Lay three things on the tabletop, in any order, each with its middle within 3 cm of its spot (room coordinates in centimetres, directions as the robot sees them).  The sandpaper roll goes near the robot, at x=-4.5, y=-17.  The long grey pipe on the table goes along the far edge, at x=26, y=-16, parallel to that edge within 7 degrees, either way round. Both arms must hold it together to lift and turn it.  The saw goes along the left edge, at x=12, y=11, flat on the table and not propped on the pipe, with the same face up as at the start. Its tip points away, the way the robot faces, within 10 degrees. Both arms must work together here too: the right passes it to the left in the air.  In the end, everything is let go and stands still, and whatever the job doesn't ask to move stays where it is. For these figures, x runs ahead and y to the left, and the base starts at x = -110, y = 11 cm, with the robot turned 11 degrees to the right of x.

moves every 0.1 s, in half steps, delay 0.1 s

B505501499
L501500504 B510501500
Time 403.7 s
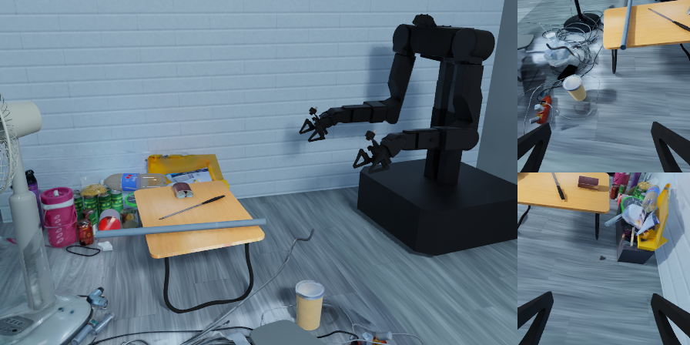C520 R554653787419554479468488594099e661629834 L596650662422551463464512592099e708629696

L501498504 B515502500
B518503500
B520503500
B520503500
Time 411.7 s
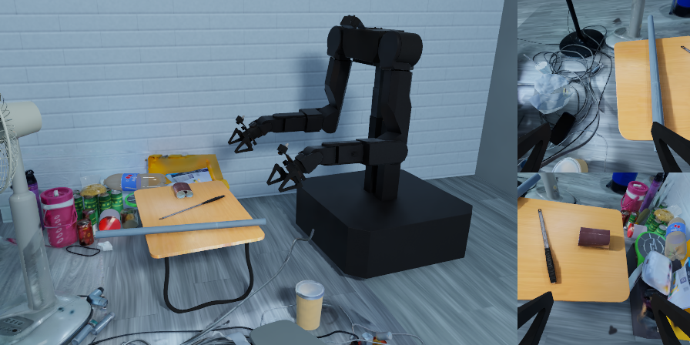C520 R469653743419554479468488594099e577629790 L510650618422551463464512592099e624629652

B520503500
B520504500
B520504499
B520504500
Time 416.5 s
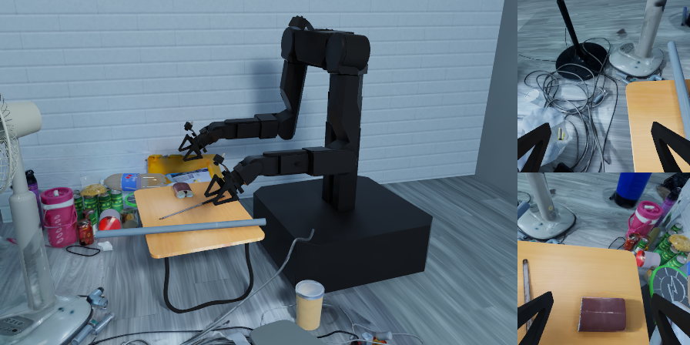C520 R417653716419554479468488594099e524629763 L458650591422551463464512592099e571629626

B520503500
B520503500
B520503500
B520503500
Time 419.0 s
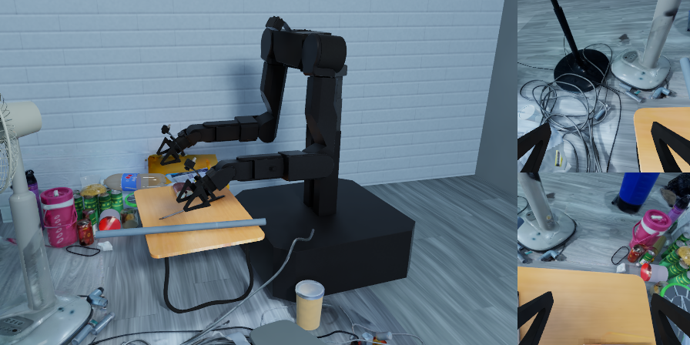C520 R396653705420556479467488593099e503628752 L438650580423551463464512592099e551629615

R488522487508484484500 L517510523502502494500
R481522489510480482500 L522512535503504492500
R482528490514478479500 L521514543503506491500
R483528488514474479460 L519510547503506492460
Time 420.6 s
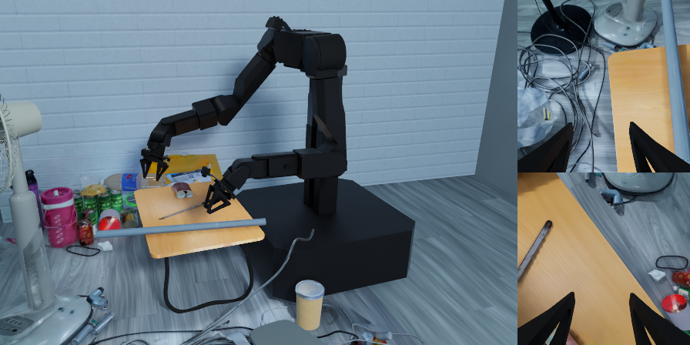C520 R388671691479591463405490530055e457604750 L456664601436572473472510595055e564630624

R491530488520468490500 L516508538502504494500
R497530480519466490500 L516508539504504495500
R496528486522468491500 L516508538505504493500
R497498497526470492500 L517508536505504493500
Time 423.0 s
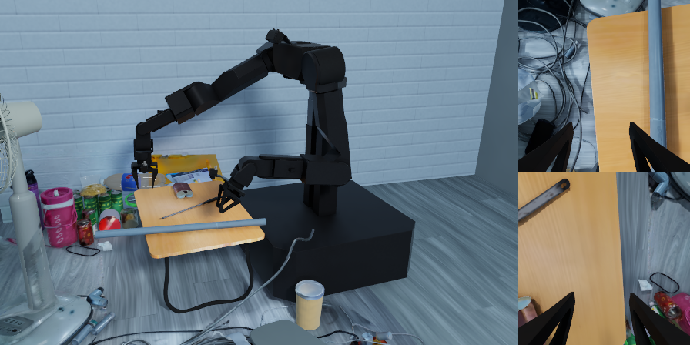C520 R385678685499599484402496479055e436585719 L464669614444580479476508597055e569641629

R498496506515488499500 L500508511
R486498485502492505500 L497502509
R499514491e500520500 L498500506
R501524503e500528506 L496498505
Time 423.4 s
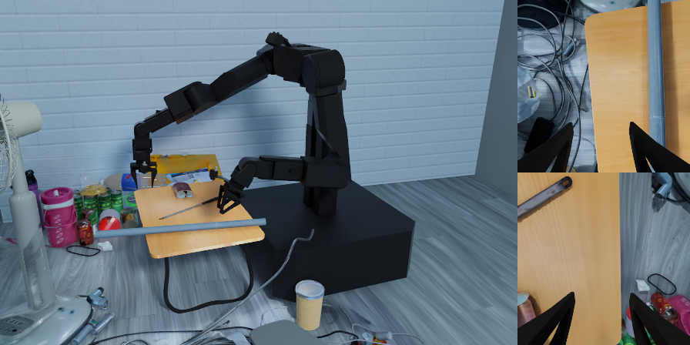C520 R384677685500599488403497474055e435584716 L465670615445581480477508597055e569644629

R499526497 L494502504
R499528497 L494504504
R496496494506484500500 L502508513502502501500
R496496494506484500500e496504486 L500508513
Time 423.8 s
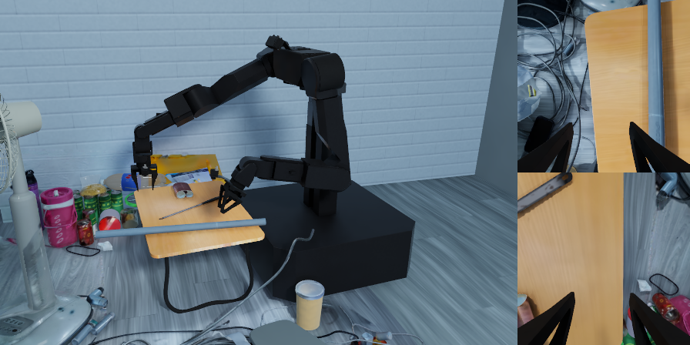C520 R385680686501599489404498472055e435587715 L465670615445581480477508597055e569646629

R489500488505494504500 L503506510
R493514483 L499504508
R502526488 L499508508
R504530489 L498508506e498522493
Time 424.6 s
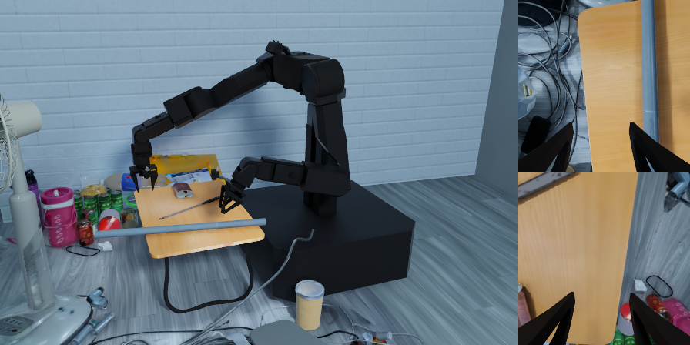C520 R384680685502600496407500462055e435588711 L466671618447582482478508597055e569651629

R493520489e497528508 Le498532495
R493530502e498532506 L497512501e495534496
R492530504e499524496 L498512499e497528497
R490506499501486503500e496516499 L505516510500502500500e501528503
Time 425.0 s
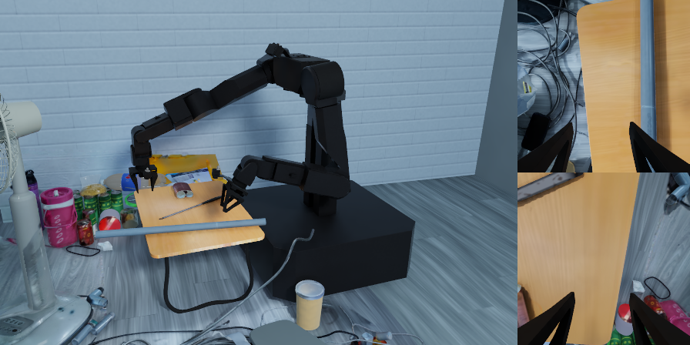C520 R384681684502600496408500460055e435590711 L468670619447583482478507597055e569653629

R492506497504488501500e497518501 L503516510
R490512492503490503500 L502512505
R494524500 L500506500
R491506495503484503500 L506514513503500499500
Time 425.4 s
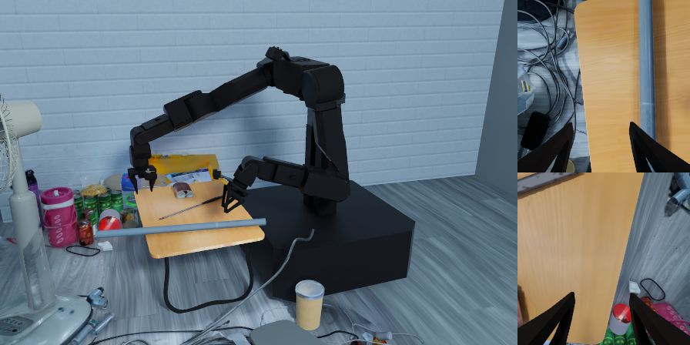C520 R383682683501600497411500455055e435592710 L468671620448584482479507597055e568656629

R493508495503484503500e502512484 L506518513
R495510496505494504500 L505512510
R509520474491504495500 L504506506e496522499
R507516481501484498500e507512473 L513512517502500494500e501520504
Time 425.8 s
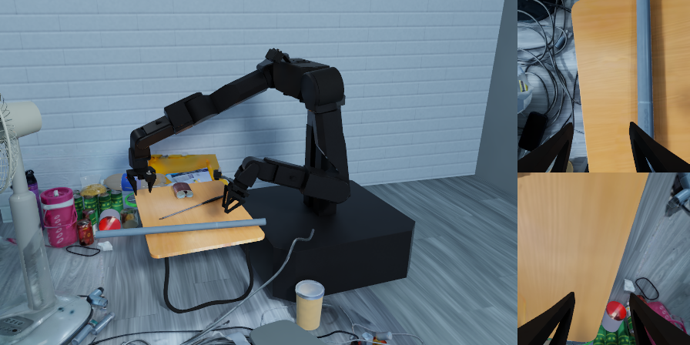C520 R383683683501600498414499449055e436593708 L469672621449584483479507598055e569658630

R498514480505468504500e504518489 L516520527503502497500e510518514
R520518467504460501500 L523530536505502491500
R545516444501458498500 L530530540507502487500
R547508434495456502500 L525520538506502489500
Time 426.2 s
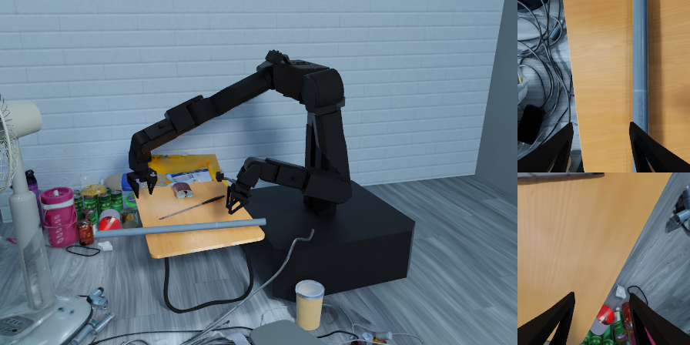C520 R385684678501600500425501433055e437596707 L473675625452587485480506598055e571659632

R545500439496462505500e492510533 L523518531505502491500
R542500447495470502500e494500517 L520514526505500493500
R534498463502468507500 L520514526505500493500
R541496457496470505500 L520514528505500493500e509506505
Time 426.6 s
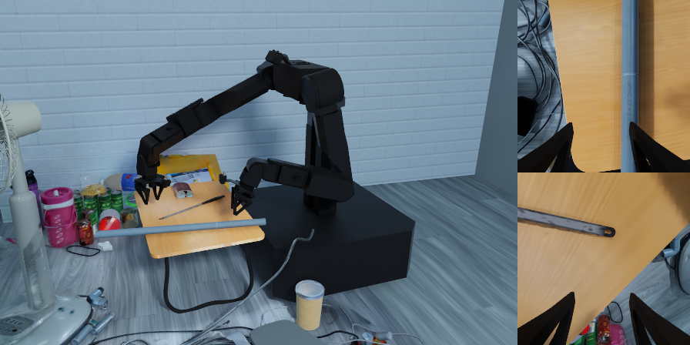C520 R394685667500600497443498418055e436599712 L476678630457589487482505598055e573659635

R542502460497472503500 L519512526505500493500e508506501
R549508458496470501500 L519512524503504492500
R550506454495470502500 L524516523503502491500
R546504459497474503500 L522514523503500492500
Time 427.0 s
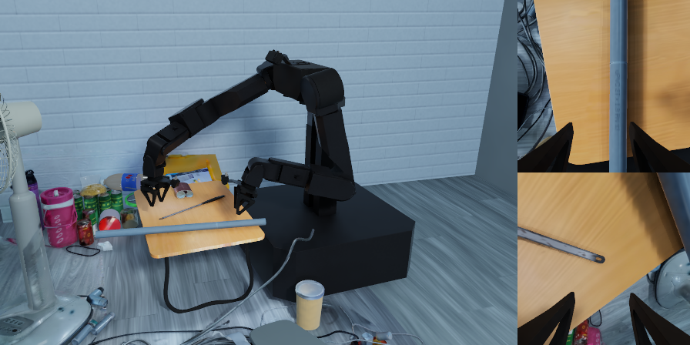C520 R402683658499600494459494409055e436600713 L479680635460591490483503598055e574658636

R547504457495472502500 L519514519505500493500
R551504450495468502500 L515512522505500493500
R549506456496472501500 L514512520504500495500
R551504450496472501500 L514512522504502495500e506506500
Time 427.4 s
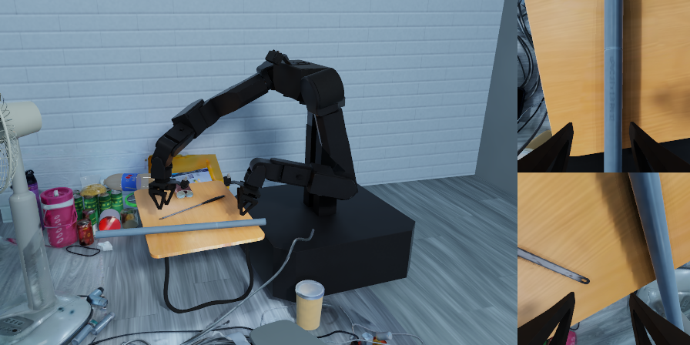C520 R409683650498599490476489403055e436601712 L482682638463593491483502599055e576658637

R556502443496468501500e502492469 L516512516504500495500e503508497
R553500447496470501500e502488469 L511508512
R538494454497474503500 L509510505501500496500
R530498464497478503500 L509506505
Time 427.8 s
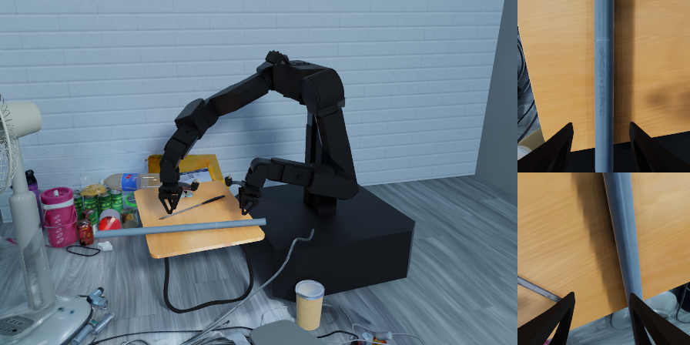C520 R419683641501599486494486401055e437599708 L484683641465593493483501599055e577658638

R526498469497480501500 L507504505
R525496473497484501500 L507504505
R518496474497486503500 L507504505
R516498480497488501500 L506504502
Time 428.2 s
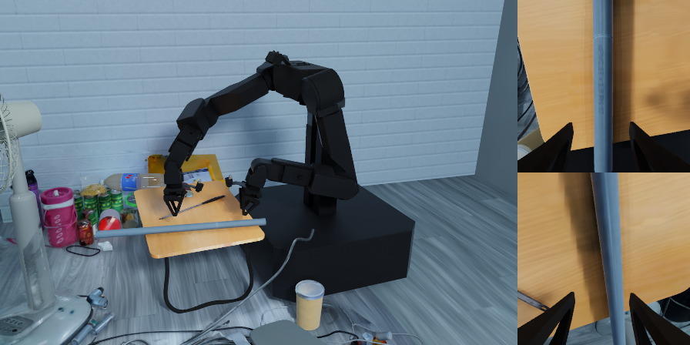C520 R423683636502599484505484401055e438599705 L484684641465594494483500599055e577658638

R514498486499490502500 L506502502e500502489
R512496483499490502500 L506502502e498502487
R513496481499488502500 L503502499
R514496479499486502500
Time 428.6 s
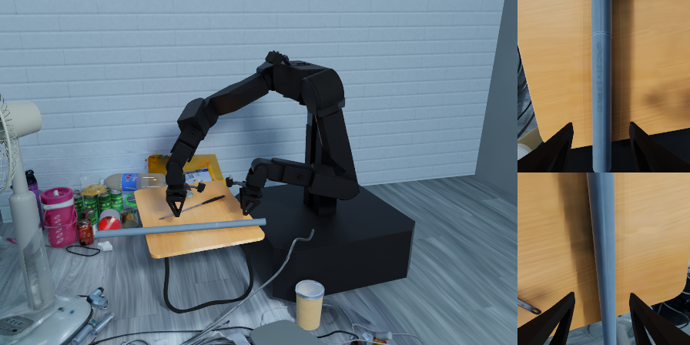C520 R425683634503599483510483402055e438598704 L485684641466594494483500599055e577658637

R512496485499490502500
R505498491
R503498492
R502498494
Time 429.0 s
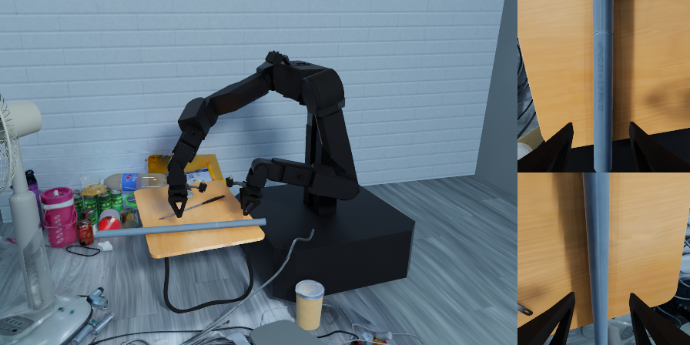C520 R427683633504598483514483403055e438597702 L485684641466594494483501599055e577658637

R502498494
R503498492
R502500494
R504500495
hold
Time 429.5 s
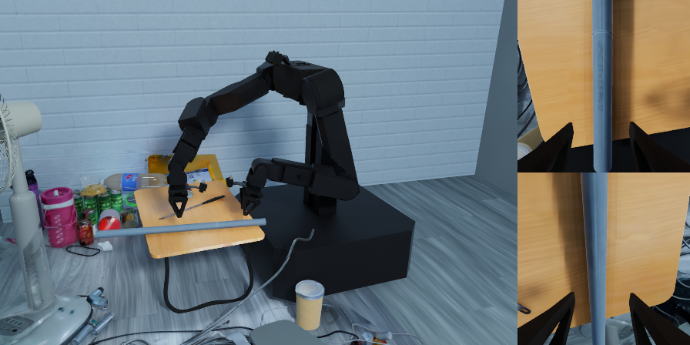C520 R427683632504598483515483403055e438597702 L485684641466594494483500599055e577658637

hold
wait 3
R500522500500498500496 L499520502
R499540497 L499538502
R501536504 L506538502
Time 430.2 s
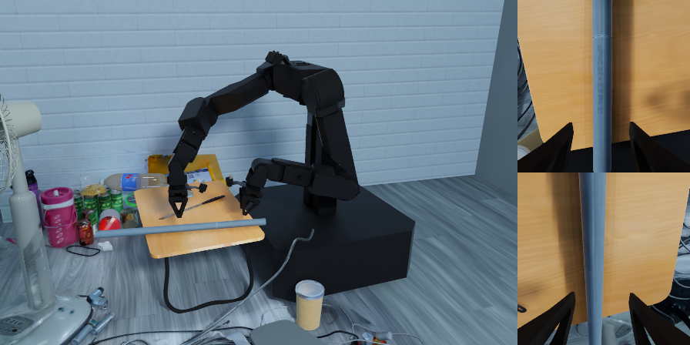C520 R427683631503598482518481403053e439597701 L484684641463593494483500599055e577658637

R505542510 L510544501499500491500
R501540509 L510544501500498494500
R500542511 L510546501500498494500
R503538510 L512542502500500494500
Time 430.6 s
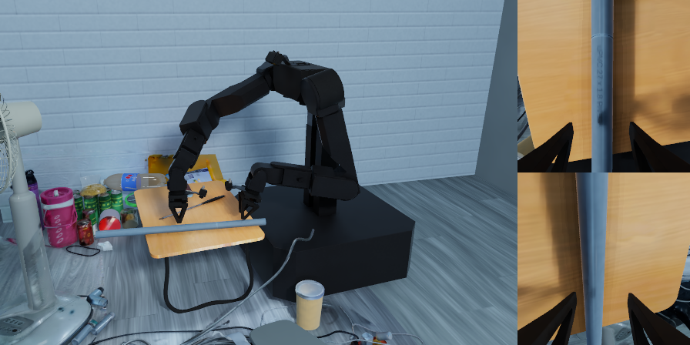C520 R427688630503598482518482403051e440600699 L483688641463593493483500598055e578658637

R502532507 L514540503500500494500
R502528507 L515536501500500494500
R504528508 L515536501500500494500e506500489
R504530508 L513534498500498494500e504500489
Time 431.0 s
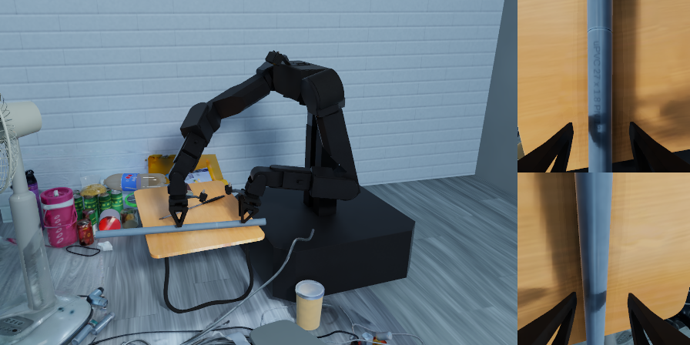C520 R427692630503598482518482403051e442602698 L483692641463593493482500598055e578658636

R504532508 L512534502500500494500
R504524508 L507526505
R503518510 L508520503
R501514509 L508516503
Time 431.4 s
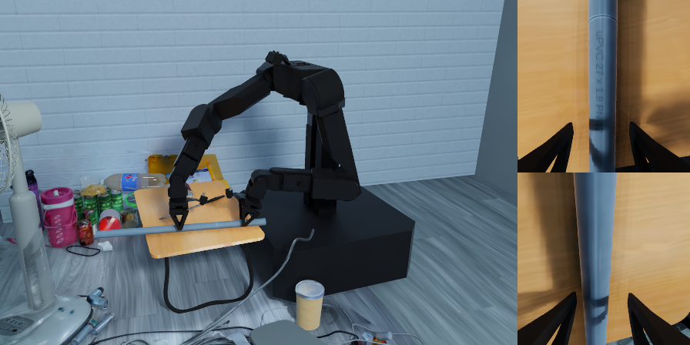C520 R427694630503598482518482403051e443603697 L484695641464593493482500598055e578658635

R502514507 L508514503
R502514507 L506514502
R502514507 L506514502
R502510505 L506512502
R501506503 L504508501
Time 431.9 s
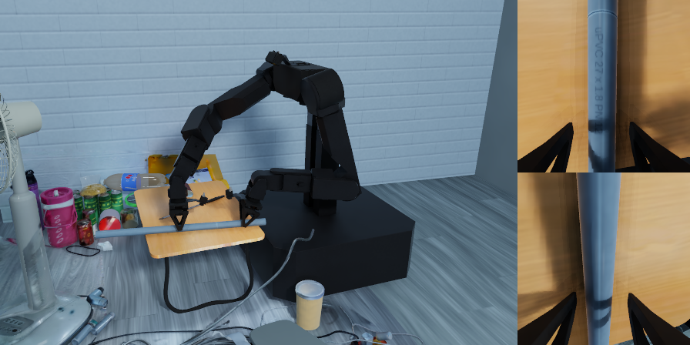C520 R427696631503598483517482403051e443604697 L484696641465594493482500598055e578658635

R499504502 L504506501
R499504502 L502506501
L502506501
L502504501
hold
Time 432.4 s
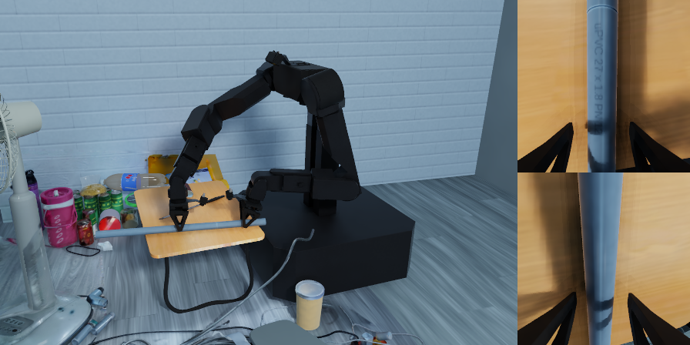C520 R427696631503598483516483403051e443604697 L484697641466594493482501598055e578658635

hold
hold
hold
R500502500500498500460 L500502500500500500460
R500502500500498500460 L500502500500500500460
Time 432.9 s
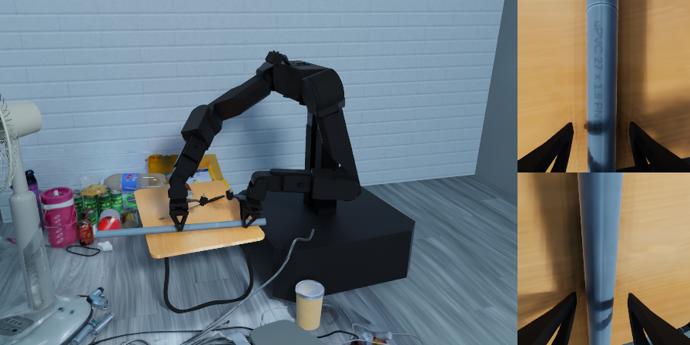C520 R427696631504598483517482403044e443604697 L485697641466594493482501598048e579658635

R499502502500500500464 L500502500500500500460
R500502500500500500475 L500502500500500500474
R500502500498500499475 L500502500500500500474
R500502500500500500475 L500502500500500500474
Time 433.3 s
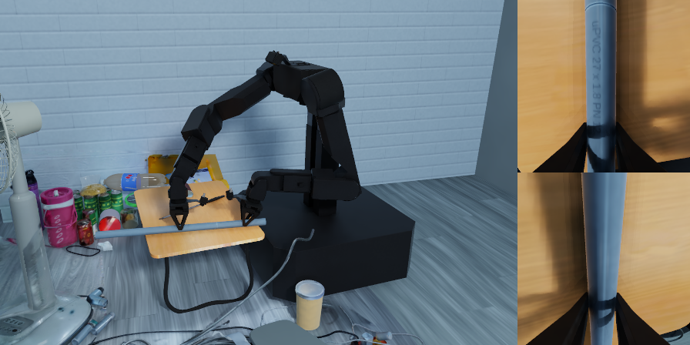C520 R427696631504598483517483403026e443604697 L485697641466594493482501598026e579658635

R500492500 L500492500
R500482500 L498482499
R498460499498502499490 L497460497499502502490
R490438499 L492442493
R480436503496510501490 L483438483496510505490
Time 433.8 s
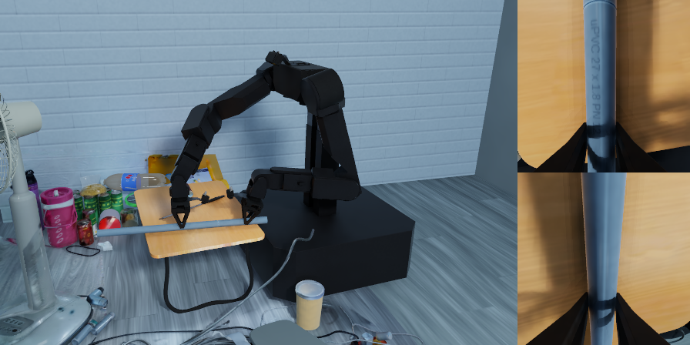C520 R429693632504599484517484403026e442603698 L486694642469595495483500599026e578658634

R472444507493516502490 L479446476496516505490
R462460516491526501490 L467464461495526507490
R457472519491532501490 L462476453495530507490
R457482521489536500490 L455484442492532506490
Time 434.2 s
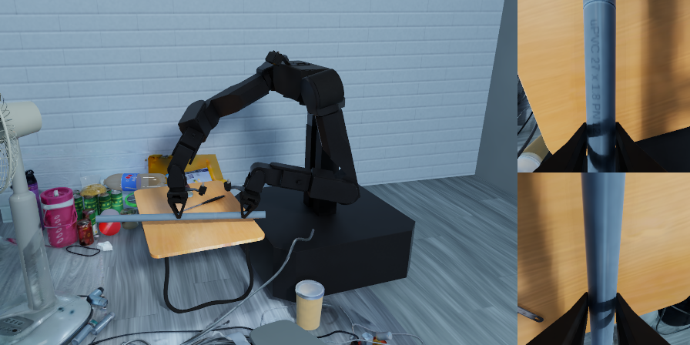C520 R425686636502599483503483401026e439601705 L483687638468595498497501600026e575658626

R457490525491538501490 L452494443492534504490
R457496531491540501490 L443496446492536504490
R455496531491540501490 L440496443492536504490
R458494530491540501490 L434496447492536504490e429468401
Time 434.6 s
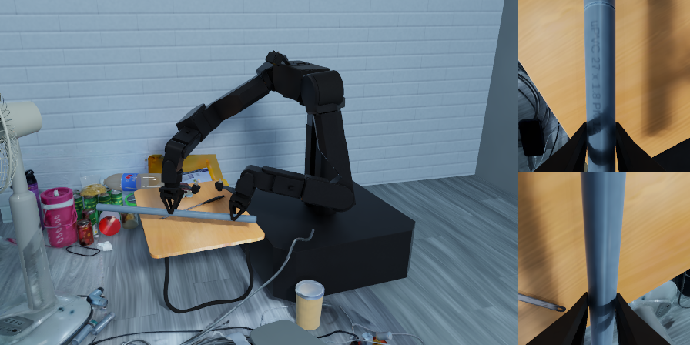C520 R418684641495598480478479405026e438607713 L474685628466594504523504597026e566655607

R460494530493540502490 L431498448492534504490e426462404
R474496520494526500490 L453498464493522502490
R476498519494524498490 L452500468494520500490
R472500531496530499490 L440502466496526501490
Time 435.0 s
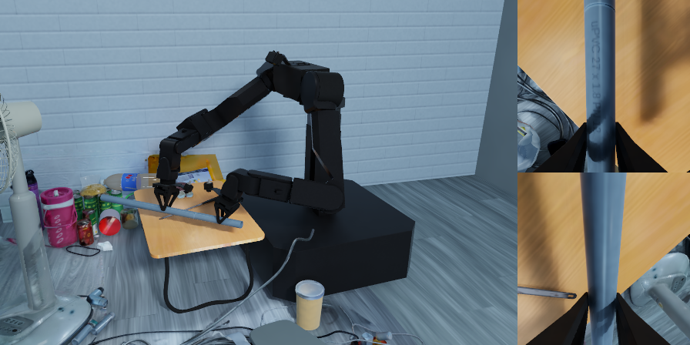C520 R411683646488597478458475413026e440613719 L464684621466593509543507590026e555648592

R474500520492526499490 L443500463493522502490
R474496519494526500490 L443498469495520502490e436462452
R474500525496530501490 L437502469497524501490e428458451
R478500515492528499490e507520522 L439498462493522502490
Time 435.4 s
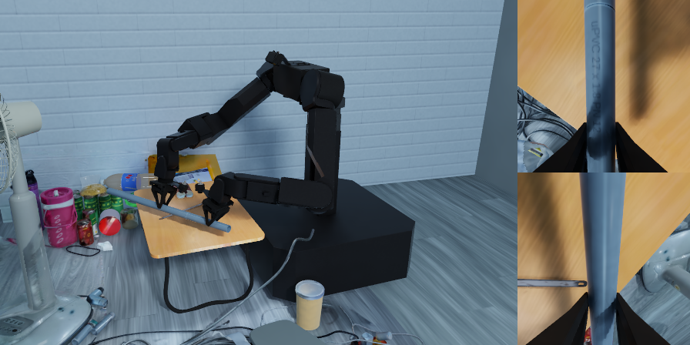C520 R407684651483597480443474422026e443618723 L454684617466593514558509581026e544643585

R477496517494526500490e504512518 L437498469495520502490
R472498524496526501490 L430502475497522501490
R474498520493526502490 L429498473496520501490
R475500523496528501490 L430502477496518501490
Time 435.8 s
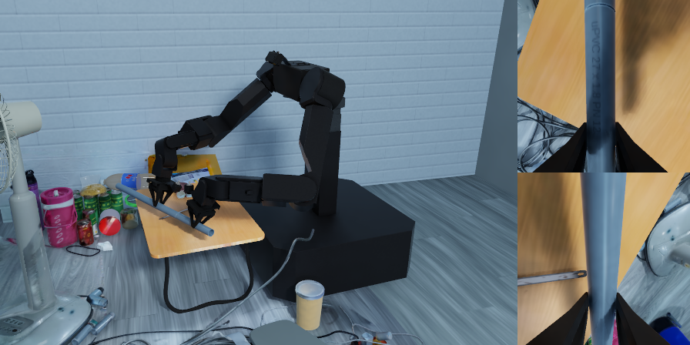C520 R402683655478596480430471435026e445622726 L442684612467593518572512568026e531636580

R477502524496530501490 L425504478497520501490
R474498520494528500490 L426500476496520501490
R472498518495528502490 L423498477496518501490
R474502519495528502490 L423502479496518501490
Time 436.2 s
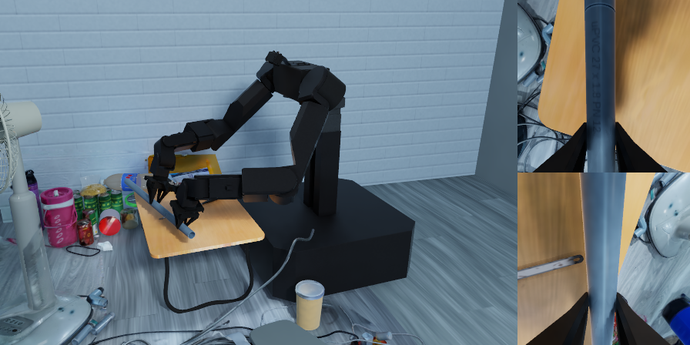C520 R397683660473595484420469449026e448627728 L429684610469592523583514554026e515628579

R481504517494524500490e508514507 L432504482496516499490
R482512515496522501490 L437514486498512499490
R482518515497520501490 L441520488497510501490
R490518511496514499490 L460514492496506499490
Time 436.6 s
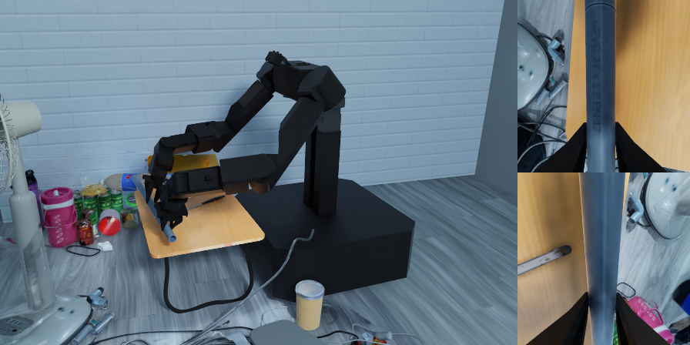C520 R393685663468594488414466462026e450629729 L417686609472592527590516541026e500619582

R494522504496508499490 L477520488
R496526499496506499490 L481524489497500501490
R497530501 L483526488
R499520497 L486516485
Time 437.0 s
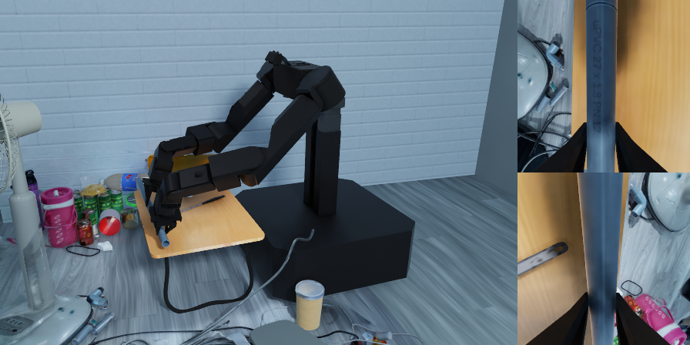C520 R392690665468594488412466468026e451630729 L413691610473592528592515537027e492614587

R498514495 L488510485
R496512492 L489508483
R498512493 L489508483
R498512493 L488508485
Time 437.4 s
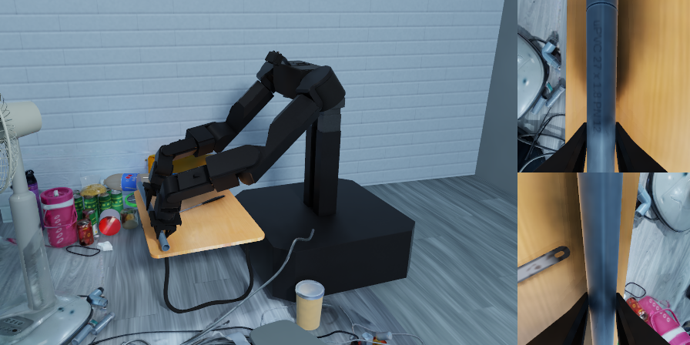C520 R393694665469594488411467468026e451630728 L413695611474592528592515537027e490614589

R496506494 L486504485
R498506493 L487502483
R496506492 L487500483
R496504492 L489500483
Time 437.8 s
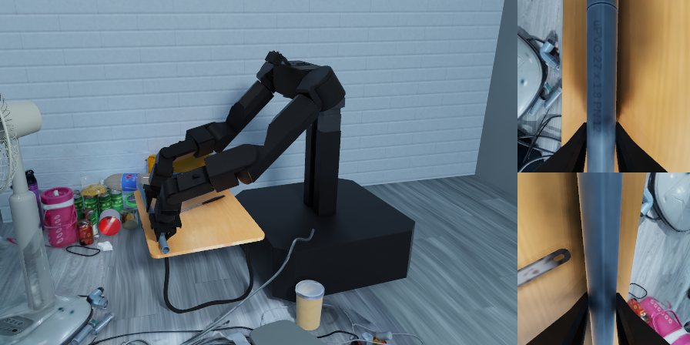C520 R393696665469594488411467468026e451630728 L413696611474592528592515537027e489614591

R496500492 L491500484
R498498495 L491500484
R498500493 L493500485
R498500493 L493500485
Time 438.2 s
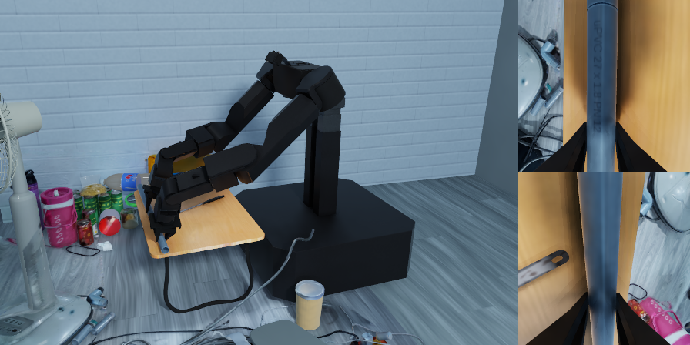C520 R392696665469594488411467469026e451630728 L413697610474592528592515537027e488613591

R500500494 L492500487
R499500496 L494498487
L495498490
L494498494
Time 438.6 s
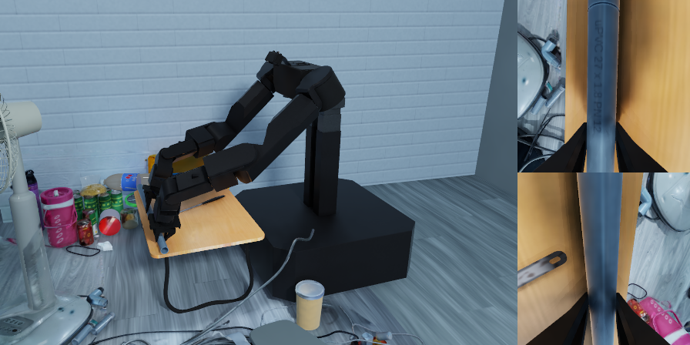C520 R392696665469594488411466469026e451630727 L412697610474593527591515537027e488613591

L494500494
L496500494
L498500495
L499500497
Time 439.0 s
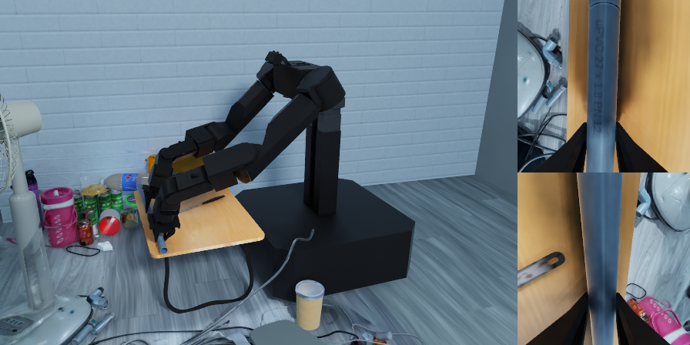C520 R392696665468594488411466469026e451630727 L412697610473593527591515538027e488613591

L499500497
hold
R500500500499500502518 L499500497500500500528
R500500500499500502518 L499500497500500500528
R502502501500500500516 L502500501500502500524
R501504503 L504500508503504499505
R499504502 L503502510
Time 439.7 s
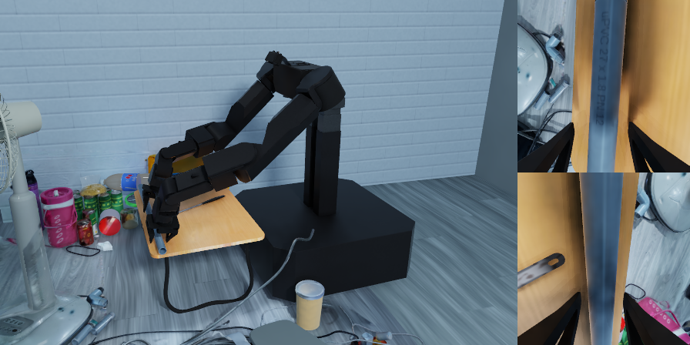C520 R392695664468594488411466469042e451630727 L411696608472593525590516539053e488613591

R499504502 L502502507
R501504503 L499500508
R507486505 L504482508
R513468507 L506464506
R515442505 L507426511504500506500
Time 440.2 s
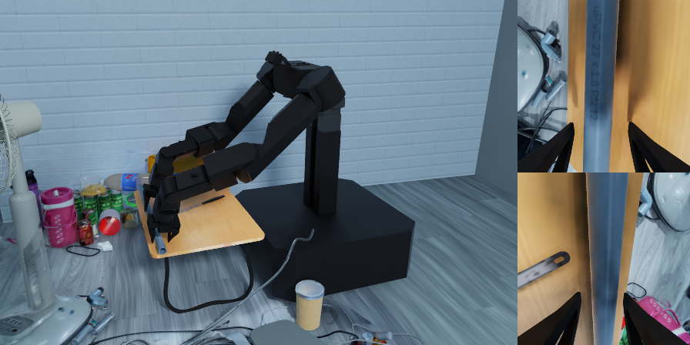C520 R393694664469594489411467468042e451631728 L413694607475594524591515538053e489613590

R516430514 L514408515505502504500
R512442519494506504500 L518414521506504506500
R512462519494510504500 L515424524506502506500
R511484517496506501500 L513456524507504505500
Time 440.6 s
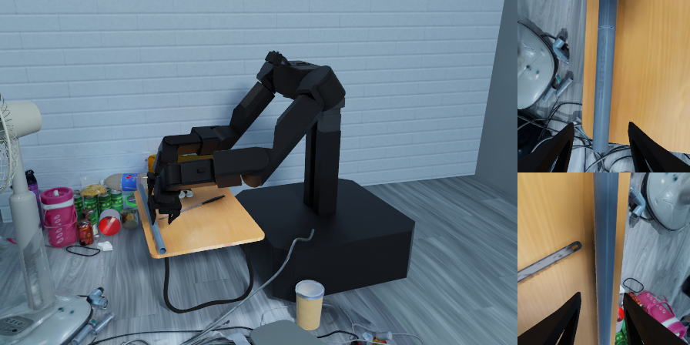C520 R398682666468594489411466470042e456636731 L415677608474594524591515539053e497614582

R521496518492512499500 L520478522508504503500
R532498528492522499500 L531484521507500498500
R551506537488530498505 L537492528511502500495
R560504534484532498505 L536502532513504500495
